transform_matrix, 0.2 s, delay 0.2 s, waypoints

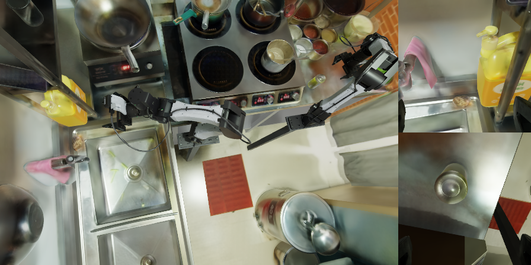R 240 -536 419, 2 -2 -100, -97 -23 -2, 89. L 102 665 603, 7 96 -27, 100 -8 -1, 91. Camera -201 440 1415, 21 -14 -97, -18 -98 10
right matrix: 0.225 -0.974 0.023 0.240 -0.974 -0.226 -0.016 -0.536 0.021 -0.018 -1.000 0.419; gripper: 0.089
left matrix: 0.032 0.997 0.071 0.102 0.266 -0.077 0.961 0.665 0.964 -0.012 -0.267 0.603; gripper: 0.091

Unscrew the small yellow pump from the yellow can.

right matrix: 0.232 -0.973 0.004 0.226 -0.973 -0.232 0.004 -0.528 -0.003 -0.005 -1.000 0.456; gripper: 0.090
left matrix: 0.021 0.997 0.070 0.100 0.256 -0.073 0.964 0.664 0.966 -0.003 -0.257 0.606; gripper: 0.092
